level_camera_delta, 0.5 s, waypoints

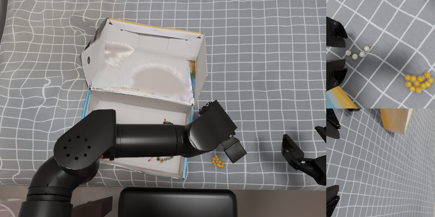R 354 668 77, -18 59 79, 97 -2 24, 82. L 113 825 122, 1 99 14, -82 9 -56, 22. Camera 856, -5 98 20, 100 5 0

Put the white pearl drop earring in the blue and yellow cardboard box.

L502518502500501500501
